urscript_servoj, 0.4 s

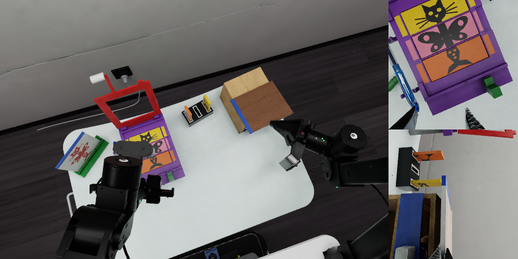R joints -19 118 31 78 -64 -96, 390 -280 134, 71 69 -11, 13 2 99, 4. L joints -30 97 86 -53 -4 -5, 363 103 207, 31 -14 -94, -42 -91 0, 41. Camera 303 -3 807, 21 -9 -97, -34 -94 1
servoj([-0.3236, 2.0677, 0.5338, 1.3610, -1.1096, -1.6767]) # right
rq_move(244) # right
servoj([-0.5245, 1.6985, 1.4950, -0.9241, -0.0612, -0.0875]) # left
rq_move(136) # left

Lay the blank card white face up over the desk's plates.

servoj([-0.3357, 1.9018, 0.4901, 1.2285, -1.1144, -1.6729]) # right
rq_move(255) # right
rq_move(135) # left
